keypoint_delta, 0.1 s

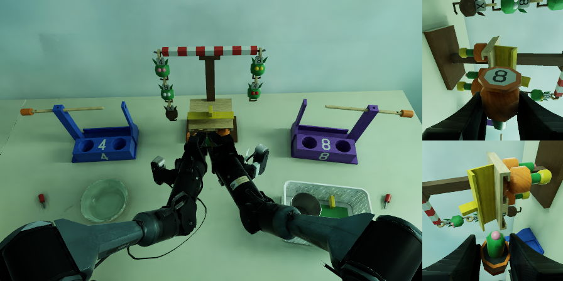R -4 580 387, -42 13 90, -5 98 -17, 41. L -37 582 388, 20 19 96, 4 -98 18, 42. Camera 766, -1 83 56, 100 2 0

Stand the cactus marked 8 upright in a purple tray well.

R501501501498509500500500500 L500500500500511498500489502
